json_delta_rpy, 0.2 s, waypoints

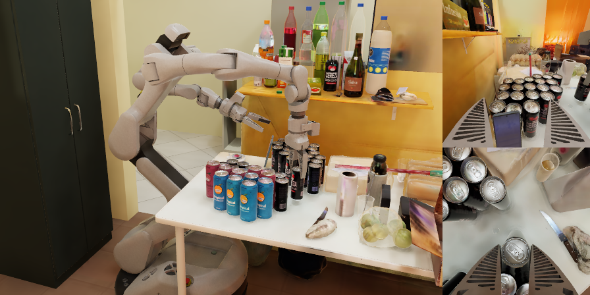R 581 -64 141, 5 5 -100, 73 -68 0, 59. L 348 268 218, 93 2 -36, 1 -100 -2, 119. Base. Camera 860 -1686 837, -33 88 -34, 94 35 0

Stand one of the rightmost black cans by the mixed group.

{"right": {"position": {"x": 1.0, "y": -13.8, "z": 1.3}, "rotation": {"roll": 0.7, "pitch": -0.1, "yaw": 0.2}, "grip": 0.44}, "left": {"position": {"x": -0.1, "y": 0.0, "z": -0.2}}, "base": {"forward": -0.2, "left": -0.1, "turn_left": 0.0}}
